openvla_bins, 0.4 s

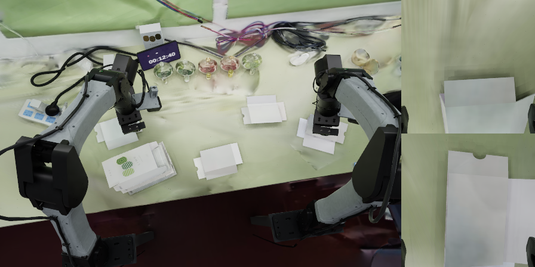R 401 -47 794, 40 31 86, -23 95 -23, 98. L -221 -59 816, -4 24 97, 33 92 -22, 97. Camera 809, 0 -32 -95

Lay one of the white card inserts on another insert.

132 128 132 131 132 134 255 128 128 128 128 128 128 255
